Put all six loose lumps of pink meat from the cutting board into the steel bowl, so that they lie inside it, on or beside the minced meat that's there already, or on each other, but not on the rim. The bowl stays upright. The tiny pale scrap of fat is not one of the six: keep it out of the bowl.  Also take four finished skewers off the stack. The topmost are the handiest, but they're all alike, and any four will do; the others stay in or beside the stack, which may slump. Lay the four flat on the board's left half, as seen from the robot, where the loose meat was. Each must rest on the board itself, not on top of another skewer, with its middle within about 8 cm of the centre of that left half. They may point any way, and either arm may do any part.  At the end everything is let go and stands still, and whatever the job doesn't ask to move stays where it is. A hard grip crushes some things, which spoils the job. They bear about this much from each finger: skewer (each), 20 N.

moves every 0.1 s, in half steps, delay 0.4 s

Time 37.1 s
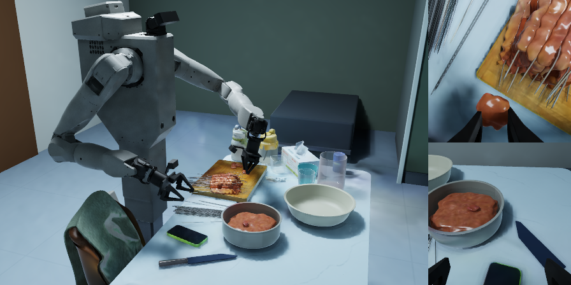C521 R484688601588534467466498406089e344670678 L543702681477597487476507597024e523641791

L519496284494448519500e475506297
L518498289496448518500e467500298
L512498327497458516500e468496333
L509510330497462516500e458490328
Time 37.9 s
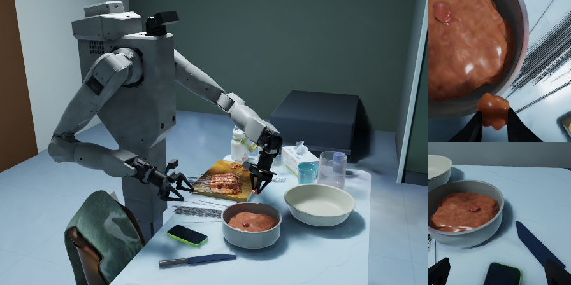C521 R484688601588534467466498406089e344670678 L550703634471592473436503577024e521645747

L496554438501494502500e456480401
L496528463500498500514e474486441
L496504482500500500514
L504494494497500499509
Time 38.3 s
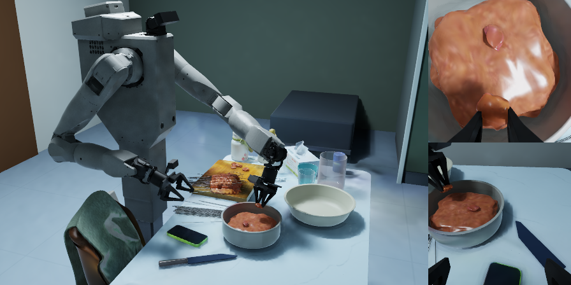C521 R484688601588534467466498406089e344670678 L553709616471590468427500568024e515643727

L511496502
L509498501
L506498500
hold
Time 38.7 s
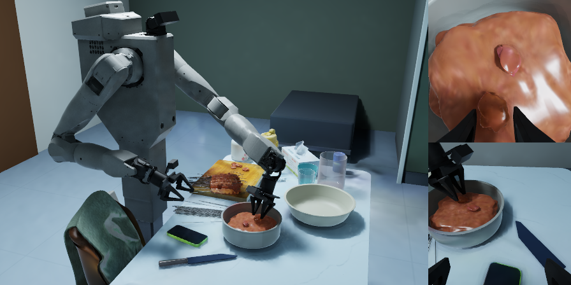C521 R484688601588534467466498406089e344670678 L550715609470590468427499568036e510641715

hold
hold
hold
L499482511
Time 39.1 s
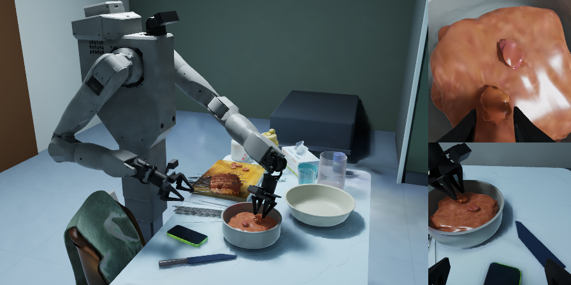C521 R484688601588534467466498406089e344670678 L551715609470590468426500567036e511641717

L499464522
L502444567501506497514
L505434608502512495514
L508450635504520492508e558512649
L505474621506520492500e541510626
L499486644507528489500e537508639
L494498661506534487500e531506652
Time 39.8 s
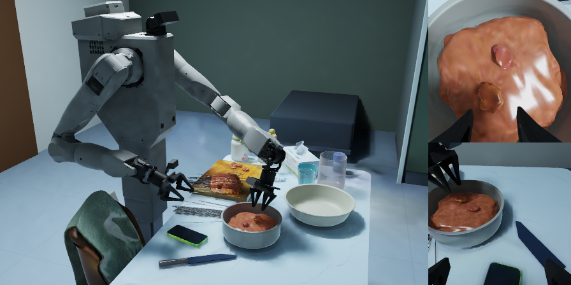C521 R484688601588534467466498406089e344670678 L550706613471590467428502569046e515642726

L495504677506538485500e525498665
L497506694505542484500e520490675
L495506707507546483500e515482685
L493504720506550481500e507472692
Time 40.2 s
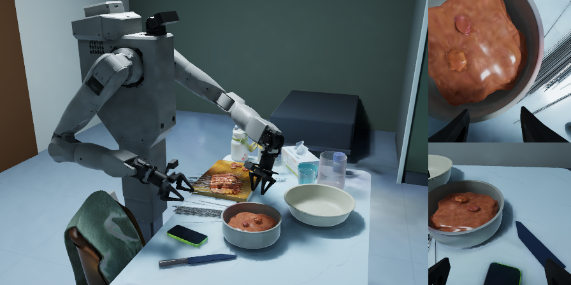C521 R484688601588534467466498406089e344670678 L551699633472592473438505579050e522643747

L492504729508552480500e499464699
L489504740508554480500e489456707
L489504751507558478500e476446713
L488504760509560478500e463440720
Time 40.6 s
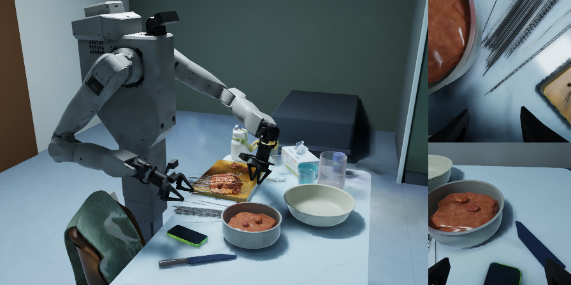C521 R484688601588534467466498406089e344670678 L550699656475594479456508589050e526642769

L485504770509562476500e450432724
L484516774509564476500e434432721
L483526777509566476500e420430718
L480546773511568475500e409434709
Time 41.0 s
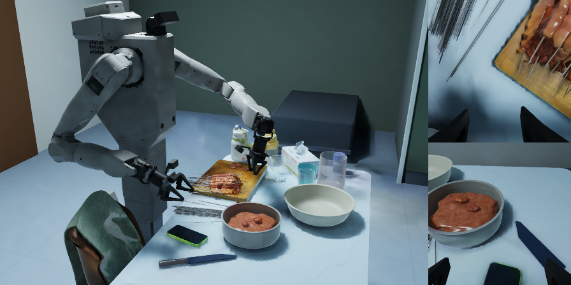C521 R484688601588534467466498406089e344670678 L550699681479597486477509597050e525638791

L476564770511570477500e399438698
L473582754512568479500e399444674
L471594736512564481500e402450652
L471584694512552485500e420458618
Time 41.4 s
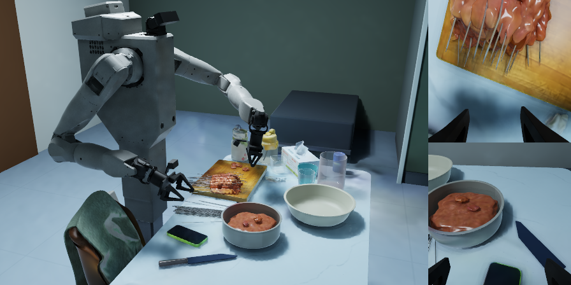C521 R484688601588534467466498406089e344670678 L550701706487599491500509600050e520632812

L473568649510536492500e440466584
L479538587508518499500e465480546
L492510532
L501494489
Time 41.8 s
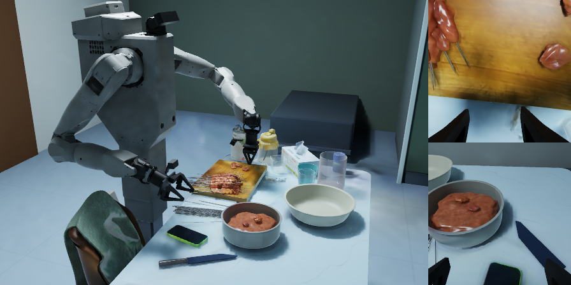C521 R484688601588534467466498406089e344670678 L549710734498600496529504595050e511627831

L501496489
L497500497
hold
hold
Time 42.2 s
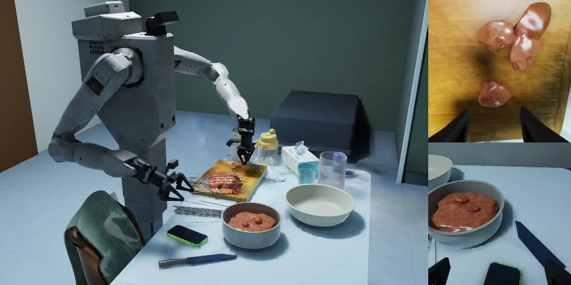C521 R484688601588534467466498406089e344670678 L546718751499600502541499591050e503623841

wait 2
L499516503500508500509
L498532507500516500509
L499540509500514500505
L497542510503506501500
L498532507e510498492
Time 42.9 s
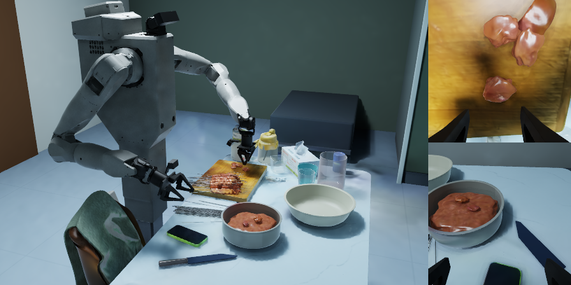C521 R484688601588534467466498406089e344670678 L546717749499600500542500591052e504623841

L500520500e514492493
L509506497
L522498497
L513502500499500496495
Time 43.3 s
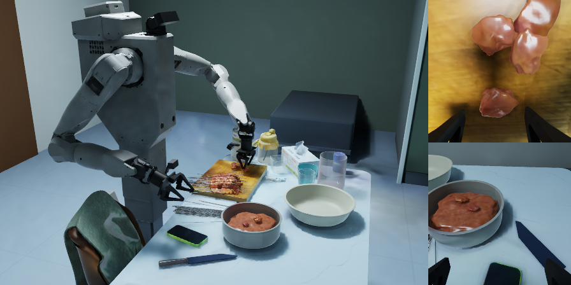C521 R484688601588534467466498406089e344670678 L545724750499600501548500588058e504625840

L503504503499500498495
L501502504500500500492
L501500504502500499492
L501500504502500499492
